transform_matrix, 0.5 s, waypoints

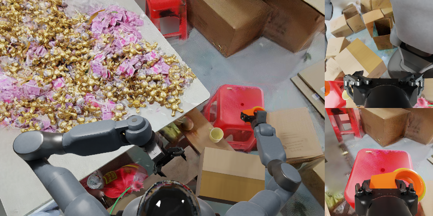R 633 -468 96, 66 2 -75, 3 -100 0, 70. L 221 -32 487, -28 -47 -84, -60 77 -23, 103. Camera 35 4 1595, 38 2 -92, 3 -100 -2
right matrix: 0.751 0.026 0.659 0.633 0.018 -1.000 0.020 -0.468 0.660 -0.003 -0.752 0.096; gripper: 0.070
left matrix: -0.751 -0.599 -0.280 0.221 -0.436 0.767 -0.471 -0.032 0.497 -0.232 -0.836 0.487; gripper: 0.103

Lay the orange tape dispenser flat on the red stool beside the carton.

right matrix: 0.741 -0.094 0.665 0.640 -0.068 -0.996 -0.065 -0.483 0.668 0.003 -0.744 0.070; gripper: 0.030
left matrix: -0.750 -0.595 -0.289 0.221 -0.433 0.771 -0.466 -0.032 0.501 -0.224 -0.836 0.487
